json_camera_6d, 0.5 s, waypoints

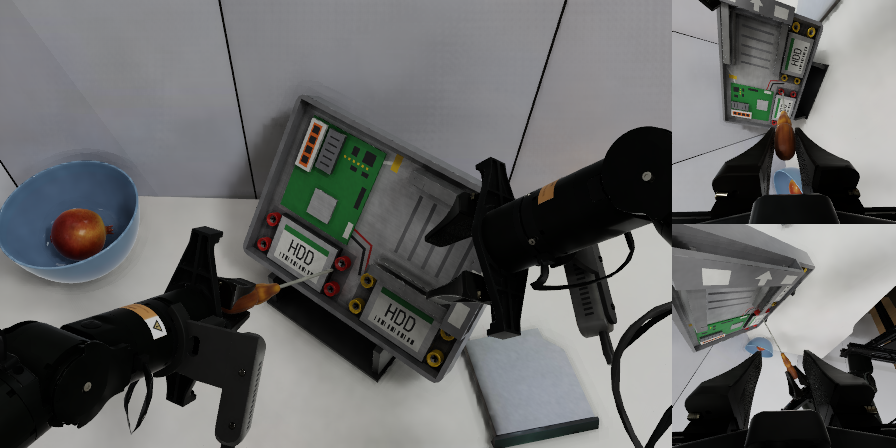R 103 42 589, -56 33 76, -4 90 -43, 52. L -97 76 608, 42 -11 90, -20 96 21, 24. Camera 774, -2 -61 -79
{"right": {"position": [0.103, 0.042, 0.589], "rotation": [0.829, 0.273, 0.489, -0.044, 0.902, -0.429], "gripper": 0.052}, "left": {"position": [-0.097, 0.076, 0.608], "rotation": [0.887, 0.268, -0.375, -0.200, 0.957, 0.211], "gripper": 0.024}}

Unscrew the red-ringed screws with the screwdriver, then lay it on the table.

{"right": {"position": [0.103, 0.042, 0.589], "rotation": [0.829, 0.273, 0.489, -0.043, 0.902, -0.430], "gripper": 0.052}, "left": {"position": [-0.094, 0.073, 0.615], "rotation": [0.824, 0.476, -0.309, -0.382, 0.868, 0.318], "gripper": 0.000}}
